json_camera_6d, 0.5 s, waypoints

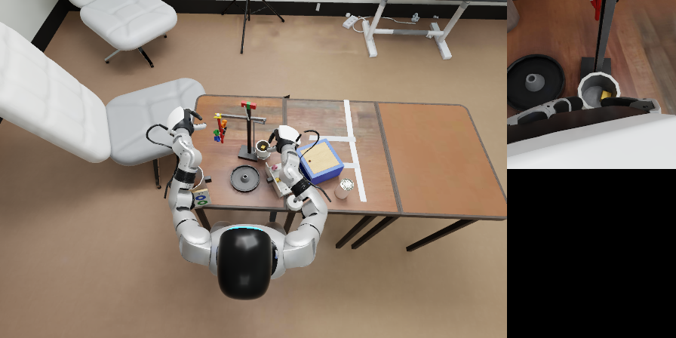R 63 -96 1136, -64 20 74, 23 -87 44, 20, tips -19 118 168, -20 150 172, -20 111 95, -39 113 88, -57 125 83. L -195 -180 1062, 62 -8 78, -55 -76 36, 20, tips 5 119 168, 5 151 171, 13 112 98, 34 115 95, 53 125 92. Camera 1067, 0 -49 -87
{"right": {"position": [0.063, -0.096, 1.136], "rotation": [-0.730, -0.455, -0.510, 0.234, -0.867, 0.440], "gripper": 0.020, "thumb": [-0.019, 0.118, 0.168], "index": [-0.020, 0.150, 0.172], "middle": [-0.020, 0.111, 0.095], "ring": [-0.039, 0.113, 0.088], "little": [-0.057, 0.125, 0.083]}, "left": {"position": [-0.195, -0.180, 1.062], "rotation": [-0.558, 0.650, 0.515, -0.548, -0.755, 0.359], "gripper": 0.020, "thumb": [0.005, 0.119, 0.168], "index": [0.005, 0.151, 0.171], "middle": [0.013, 0.112, 0.098], "ring": [0.034, 0.115, 0.095], "little": [0.053, 0.125, 0.092]}}

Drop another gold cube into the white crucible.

{"right": {"position": [0.090, -0.077, 1.119], "rotation": [-0.836, -0.298, -0.460, 0.122, -0.919, 0.374], "gripper": 0.028, "thumb": [-0.019, 0.119, 0.168], "index": [-0.020, 0.149, 0.172], "middle": [-0.020, 0.111, 0.095], "ring": [-0.039, 0.113, 0.088], "little": [-0.057, 0.125, 0.083]}, "left": {"position": [-0.195, -0.180, 1.062], "rotation": [-0.560, 0.649, 0.515, -0.547, -0.756, 0.359], "gripper": 0.026, "thumb": [0.005, 0.119, 0.168], "index": [0.005, 0.151, 0.171], "middle": [0.013, 0.112, 0.098], "ring": [0.034, 0.115, 0.095], "little": [0.053, 0.125, 0.092]}}
